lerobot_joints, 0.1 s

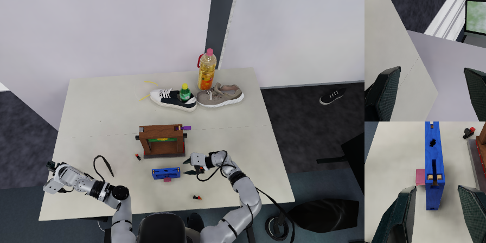R joints -70 -68 79 15 65 -7 62, 293 -72 124, -3 87 -49, 100 3 0, 38. L joints -65 21 77 15 -43 9 52, 313 474 158, 41 73 -54, 25 48 84, 60. Camera 36 -40 1035, 47 -3 -88, -5 -100 1
{"right_j1.pos": -69.7, "right_j2.pos": -67.9, "right_j3.pos": 78.5, "right_j4.pos": 14.9, "right_j5.pos": 64.6, "right_j6.pos": -7.4, "right_j7.pos": 61.8, "right_grip.pos": 47, "left_j1.pos": -65.3, "left_j2.pos": 21.1, "left_j3.pos": 76.6, "left_j4.pos": 14.8, "left_j5.pos": -42.9, "left_j6.pos": 9.3, "left_j7.pos": 51.8, "left_grip.pos": 73}

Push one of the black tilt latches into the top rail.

{"right_j1.pos": -69.7, "right_j2.pos": -67.9, "right_j3.pos": 78.5, "right_j4.pos": 14.9, "right_j5.pos": 64.6, "right_j6.pos": -7.4, "right_j7.pos": 61.8, "right_grip.pos": 48, "left_j1.pos": -75.5, "left_j2.pos": 12.5, "left_j3.pos": 86.7, "left_j4.pos": 22.6, "left_j5.pos": -34.8, "left_j6.pos": 6.3, "left_j7.pos": 63.9, "left_grip.pos": 73}
